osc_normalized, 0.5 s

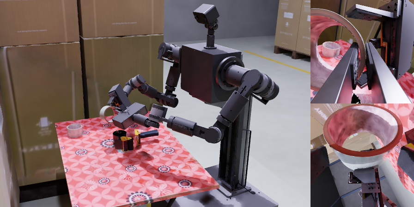R 558 -139 180, 63 76 -13, -41 18 -89, 86. L 553 -117 184, 20 -98 -7, -92 -21 33, 8. Base. Camera 1173 1489 847, -44 -83 -34, -89 46 0

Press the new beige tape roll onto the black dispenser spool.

[0.063, 0.029, -0.021, 0.004, 0.001, -0.001, -1.00, 0.000, 0.000, 0.000, 0.000, 0.000, 0.000, 1.00, 0.000, 0.000, 0.000]
